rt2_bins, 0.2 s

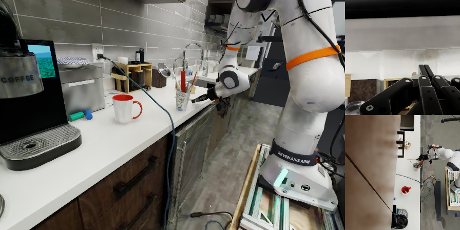R 512 -313 220, 83 4 -55, -2 100 5, 2. Camera 91 629 554, 47 -78 -40, -83 -55 9

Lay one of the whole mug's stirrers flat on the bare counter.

0 128 128 129 158 129 125 255
